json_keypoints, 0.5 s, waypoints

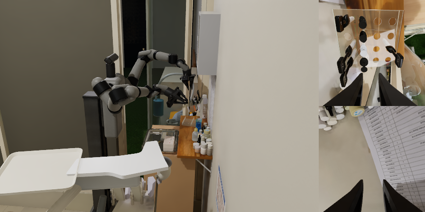R 476 -126 250, 88 -28 -38, 42 83 36, 26. L 506 144 255, 22 -4 -97, -96 16 -23, 21. Camera 487 -1752 810, -10 93 -34, 99 10 0
{"right": {"points": [370.7, -91.5, 295.6, 466.6, -144.7, 241.6, 485.9, -106.6, 257.8]}, "left": {"points": [479.1, 149.3, 371.4, 486.5, 147.3, 250.0, 525.5, 140.6, 259.2]}}

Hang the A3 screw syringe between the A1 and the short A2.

{"right": {"points": [370.8, -91.5, 295.7, 466.5, -144.9, 241.6, 486.1, -106.4, 258.0]}, "left": {"points": [417.5, 156.8, 349.3, 434.2, 154.2, 228.8, 472.7, 148.1, 241.2]}}
